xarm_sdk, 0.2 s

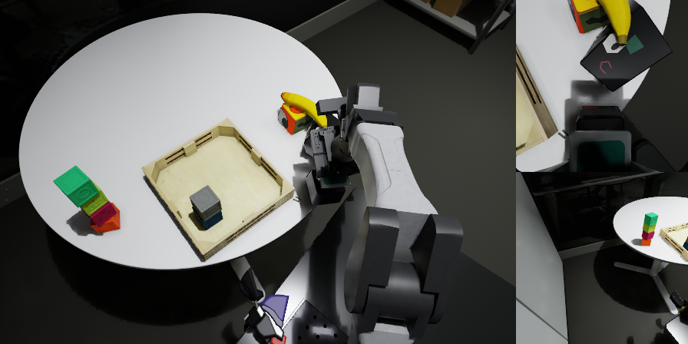R 277 -395 116, 32 -25 -91, -63 -78 -1, 67. Camera 160 12 767, 33 -39 -86, -75 -66 1
arm.set_servo_cartesian([276.6, -395.4, 116.0, -179.7, -24.1, -39.1])
arm.set_gripper_position(766)

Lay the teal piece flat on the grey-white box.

arm.set_servo_cartesian([278.8, -394.0, 117.7, -180.0, -24.2, -38.8])
arm.set_gripper_position(695)
